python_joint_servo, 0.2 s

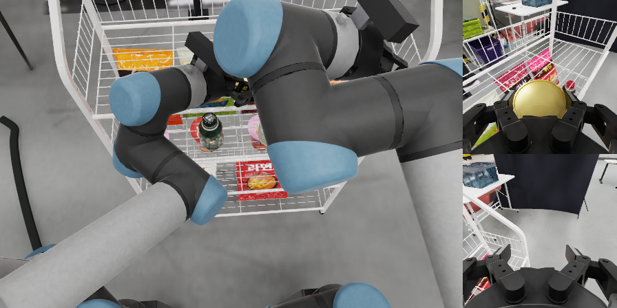R joints -169 -116 99 -85 -149 76, 320 -266 812, 27 -82 -50, -95 -31 0, 85. L joints -226 -98 127 -176 -95 3, 464 -59 601, 53 -66 -53, -78 -63 0, 72. Camera -13 -1 1238, 42 -3 -91, -7 -100 0
right.servo_j([-2.954, -2.027, 1.719, -1.476, -2.604, 1.328])
right.gripper.move(0.085)
left.servo_j([-3.938, -1.716, 2.208, -3.072, -1.652, 0.049])
left.gripper.move(0.072)

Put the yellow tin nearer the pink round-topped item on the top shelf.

left.servo_j([-3.923, -1.615, 2.203, -3.167, -1.650, 0.049])
left.gripper.move(0.032)
